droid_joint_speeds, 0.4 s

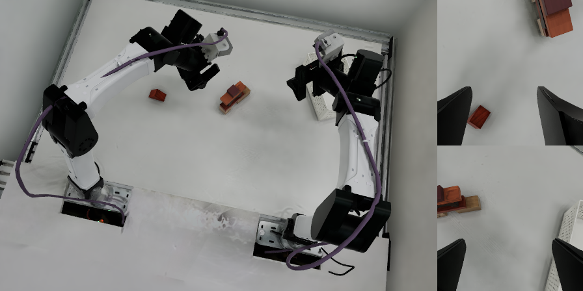R joints -5 88 72 -22 -41 -26, 423 -229 234, 62 61 -48, 69 -72 -2, 86. L joints -29 110 100 -49 12 22, 393 61 170, 32 -43 -84, -81 -59 -1, 63. Camera -31 -84 998, 26 5 -96, 21 -98 0

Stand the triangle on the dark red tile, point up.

[0.00, 0.00, 0.00, 0.00, 0.00, 0.00, 0.00, 0.32, -0.10, -0.11, -0.22, 0.32, 0.65, 0.26]
